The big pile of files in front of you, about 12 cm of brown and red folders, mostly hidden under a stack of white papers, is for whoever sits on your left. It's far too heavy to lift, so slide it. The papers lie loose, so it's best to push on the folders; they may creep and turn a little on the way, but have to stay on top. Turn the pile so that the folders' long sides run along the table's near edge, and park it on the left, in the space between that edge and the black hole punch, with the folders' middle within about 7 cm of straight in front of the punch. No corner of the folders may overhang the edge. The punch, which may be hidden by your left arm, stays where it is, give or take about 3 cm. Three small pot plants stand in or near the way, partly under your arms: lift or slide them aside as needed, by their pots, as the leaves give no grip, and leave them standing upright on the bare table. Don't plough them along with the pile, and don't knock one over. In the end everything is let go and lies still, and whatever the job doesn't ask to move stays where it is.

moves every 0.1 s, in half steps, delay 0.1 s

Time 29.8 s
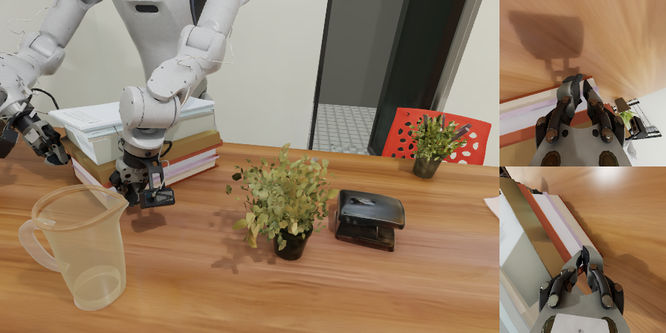C530 R389608435567569474430571509000e335559527 L433616404466594505425476439000e473540476

R516496521 L464486520504508507500
R518496520501500498500 L464486520504508507500
R518496520 L464486520504506507500
R518496520501498496500 L464486520504506507500
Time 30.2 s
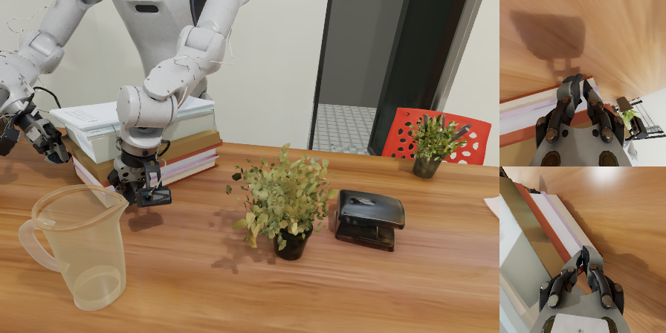C530 R388608437566571474429570511000e333558530 L432616405466594506423477440000e473541477

R518496516 L465486517504506507500
R519496512 L467486515504504507500
R519496510 L469486514504504507500
R519496510 L469486514504504507500
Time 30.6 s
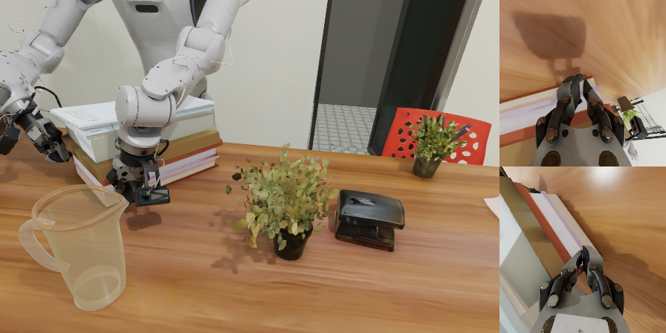C530 R388609439565571473429570512000e332558531 L431616406467594507423477441000e472541477

R519496510 L469486514504504507500
R519496510 L469486514504504507500
R519496510 L469486514504504507500
R519496510 L468486512504504507500
R519496510 L468486512504504507500
R521496509 L468486512504504507500
R521496509 L470486512504504507500
R521496509 L470486512504504507500
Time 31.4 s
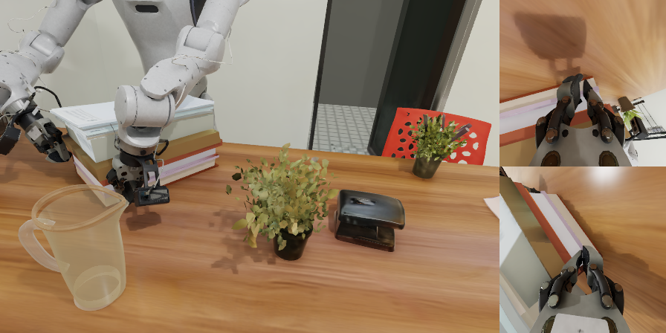C530 R388609439566571473430570512000e332558531 L431616406467594507422478441000e472541477

R521496509 L468486512504502507500
R521496509 L468486512504502509500
R521496509 L468486512502504510500
R519496510 L469486514502504508500
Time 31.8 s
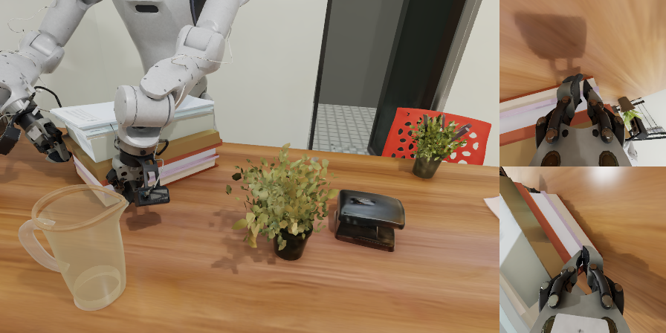C530 R388609439566571473429570512000e332558531 L431616406467594507422478441000e472540477

R519496512 L469486514504502507500
R520494514501496496500 L467486517506504507500
R518496516501494496500 L465486517506504507500
R519494518499494496500 L463486518504504507500
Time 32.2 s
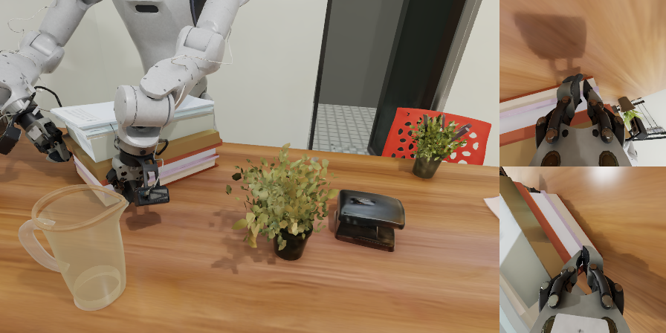C530 R388609439566571473430570512000e332559532 L431616406467594507422478441000e472541477

R518494520 L462486520504506507500
R518496522501498498500 L462486520504506507500
R519496520 L464486520504506507500
R519494520 L464486520504506507500
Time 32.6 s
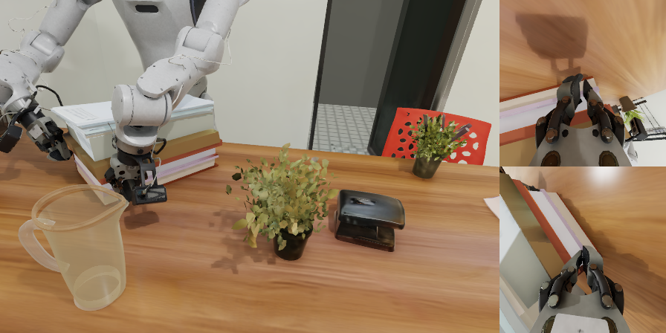C530 R387609442565571473429569512000e331558534 L430616408468594508421478442000e471541478

R520494522503498495500 L462486522506506507500
R520494522 L462486522506506507500
R520494522501498496500 L462486522504506507500
R520494522 L462486522504504507500
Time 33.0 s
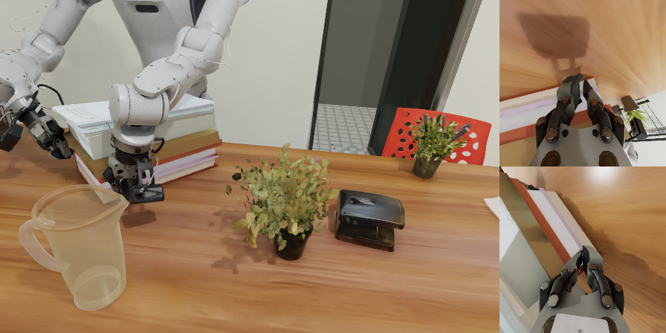C530 R387609444565571473429569513000e330558536 L429616409469595509420479443000e471541478

R520494522501498496500 L462486522504504507500
R520494522 L462486522506506507500
R520494522503498495500 L462486522506506507500e500498498
R522494521 L462486522504506507500e500502502
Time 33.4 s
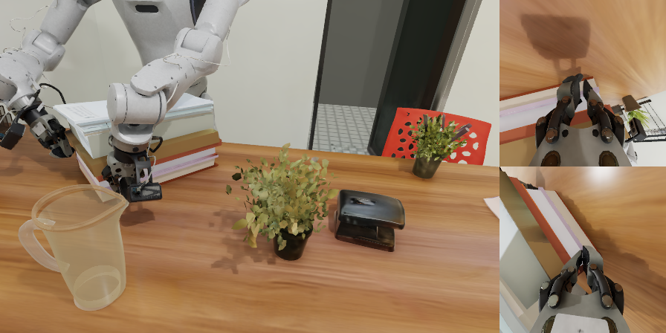C530 R386609446564572472429569515000e329558539 L428616410469595510419480445000e470542479

R500500500500500500500 L500500500500500500500
R500500500 L500500500
hold
R504498501
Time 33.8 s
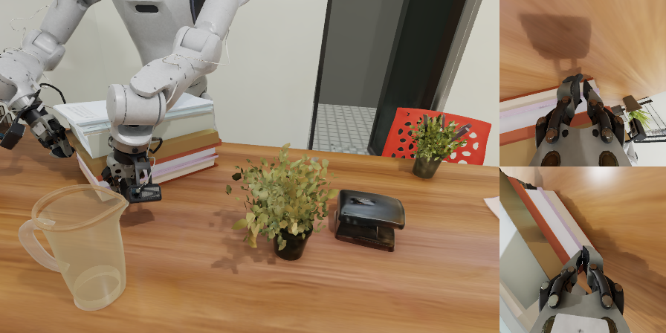C530 R386609447563572472429569516000e329558539 L428616410470595510419480445000e470541479

R504498501
R504496501
R504498501
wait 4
R499498496500498498500 L500500500500496500500
R496498491498496499500 L500498500500494502500
R499498482497492497500 L498498500501494504500
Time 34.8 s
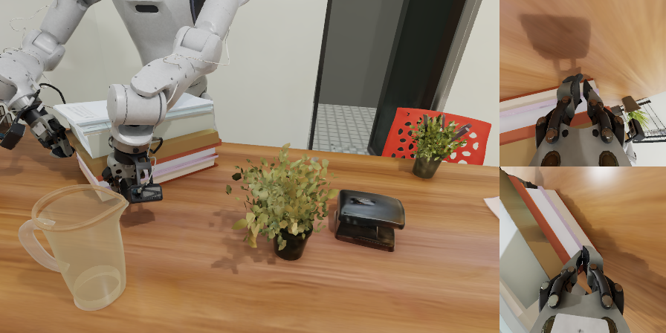C530 R386609447564572472429569515000e329558539 L428616410470595509420480444000e470541479

R502500475497490497500 L496498501503492503500
R509498477497492497500 L496496501503492503500
R513496484497492497500 L496496501503492503500
R511498495 L493496504502494501500
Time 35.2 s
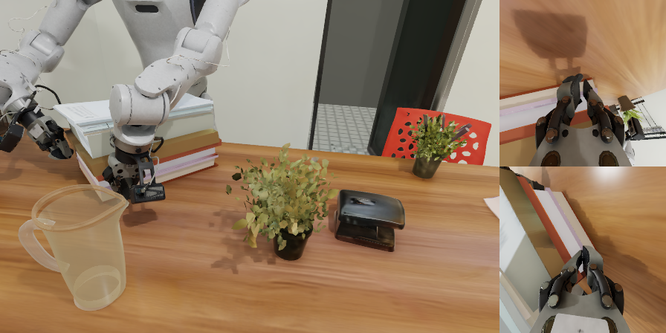C530 R388608443568569475431572507000e331558534 L428616409467594509423479439000e470542479

R507500502 L491496506
R506500507 L489494507
R511500510 L490496509
R513498511 L486494510
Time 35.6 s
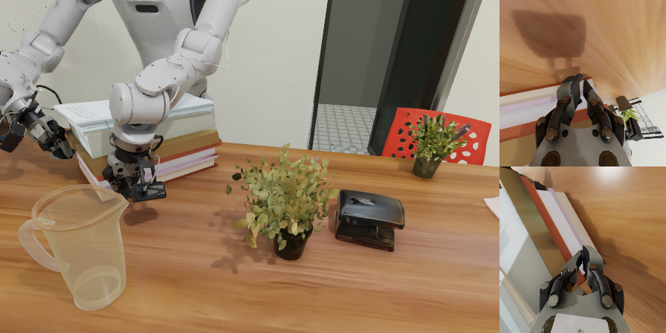C530 R389608442568568475431572507000e331558533 L428615410467594509425479438000e470543480

R516498515 L482492511
R518498516 L481492513
R521496517 L477492514
R519498518501498498500 L475492515503504503500
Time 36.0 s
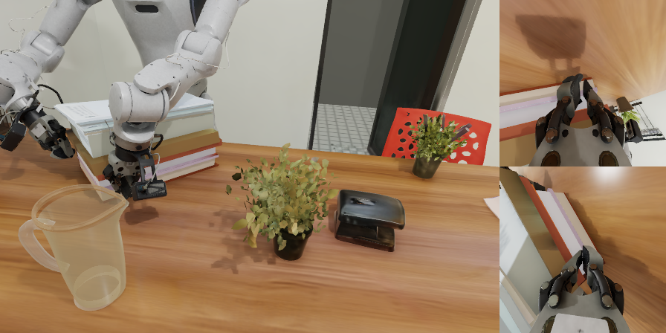C530 R389608443568569474430571507000e331559534 L428615410468594508425480437000e470544481

R517498518 L475492515503504505500
R518498520503498497500 L473490515501504506500
R516500521503500497500 L473490515501506504500
R514500521 L471490516503506503500
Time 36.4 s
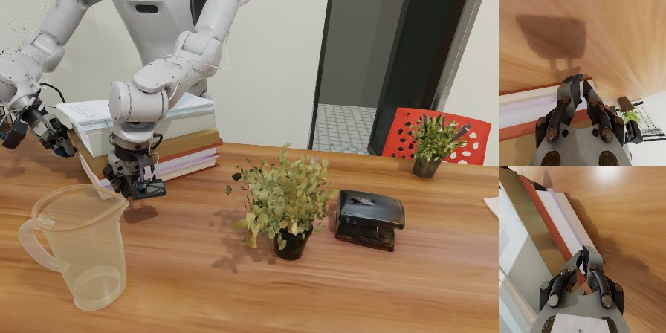C530 R389608445567570474430571509000e330559536 L428615411469595508424480438000e470545482

R514500523503500497500 L469490518503506505500
R512502524 L469490516503506505500
R512502524503500497500 L471490516501506506500
R510504524 L471490516501504506500e501504504
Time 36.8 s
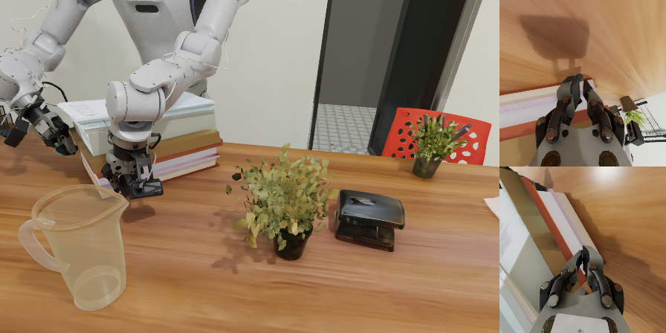C530 R389607446566570472430571510000e330559539 L427616413469595509422481440000e469545482

R510504524506500499500 L471490518503504505500
R510504524 L471488518503506505500
R510504524 L471488518503506505500
R510504522503500497500 L471488518503506505500
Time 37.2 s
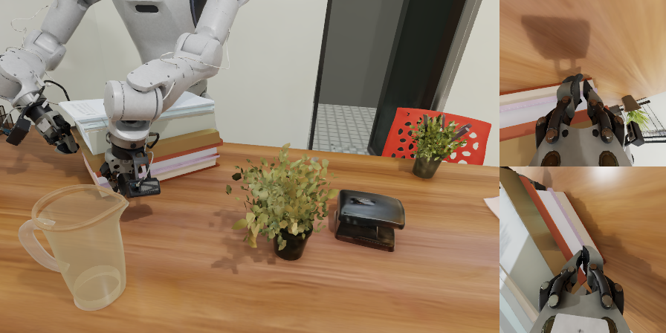C530 R389607449566570472430570512000e329559541 L426616414470595510421481442000e470546483

R510506522 L471488516501506506500
R508506525504500499500 L469488516501506506500
R508506525506502499500 L469488518503504505500
R508506525 L469488518503504505500
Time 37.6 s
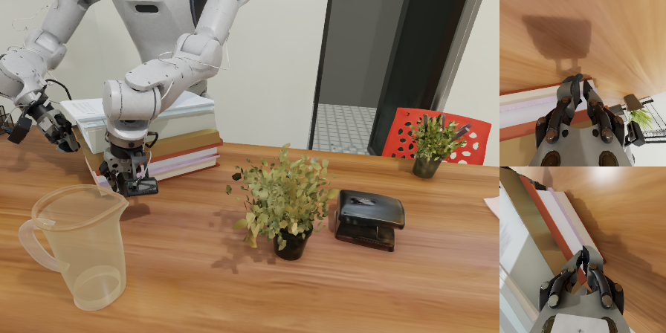C530 R389607451565570471430570514000e328559543 L425616415470595511419481444000e470546483

R510506524 L469488518503506505500
R508506525504500499500 L469488518503506505500
R508506525 L469488518503506505500
R510506524506500499500 L469488518503506505500
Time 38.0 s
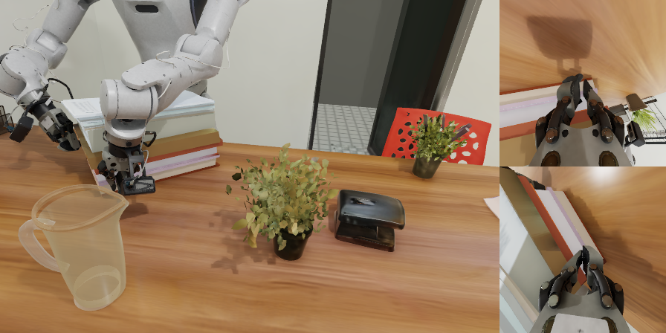C530 R389607453564571471431570516000e328558546 L424616416471595512418482445000e470546483

R510506522506502499500 L472488519503504505500
R510506524 L472488519504504507500
R510506524 L472488519502506508500
R508504525506500499500 L472488519503506505500
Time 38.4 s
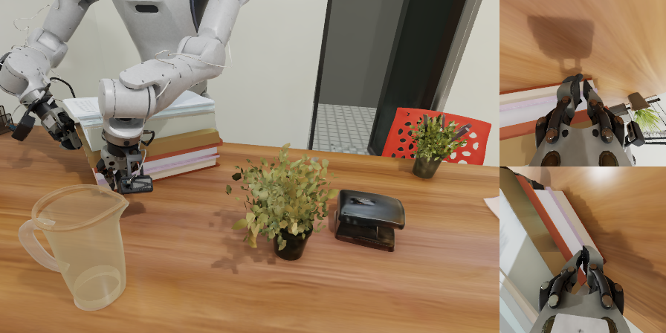C530 R389607455564571470431570519000e327558548 L423616418472595512417482447000e472547483

R508504523 L471488518503506505500
R507504521503502497500 L471488518503504505500
R507504521 L472488519503504505500
R508504523504500499500 L472488519503506505500
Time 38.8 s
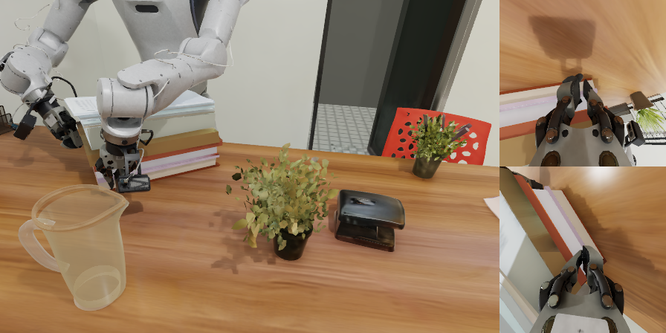C530 R388607457563571470431570521000e327558551 L421616419472595513416482449000e473547483

R508504523 L472488519503506505500
R508504523504500499500 L472488519503506505500
R508504523506502499500 L474488519503504505500
R508504523 L474488519504504507500
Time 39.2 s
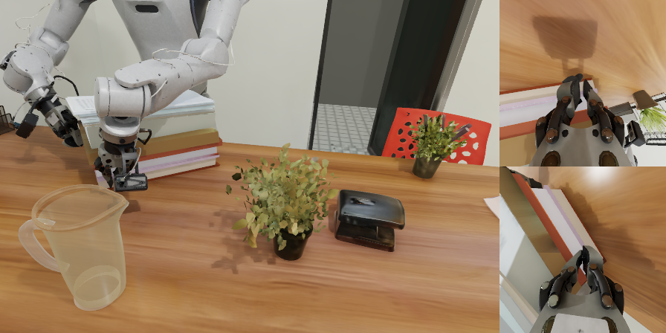C530 R388608460562572469431569523000e326557553 L420616421473595514414483451000e474547483

R509504520503500497500 L472488519504506507500
R508506523504502499500 L472490519503506505500
R508506523 L472490521503506505500
R508506525506500499500 L472488521503506505500
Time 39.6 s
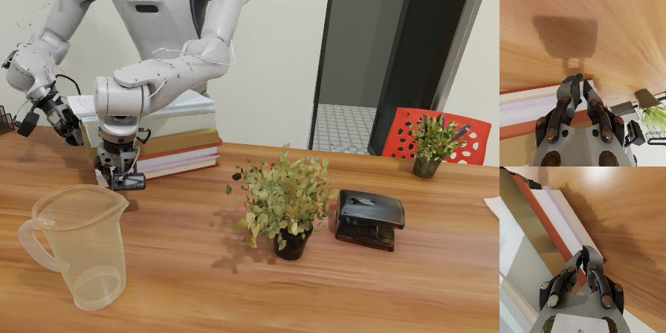C530 R388608461561572468432569525000e326557555 L420616422473595514414482453000e474548483

R508506525 L472488521503504505500
R510504522503500497500 L472488521503504505500
R508504523503502497500 L472488521503506505500
R508504523 L473490523503506505500
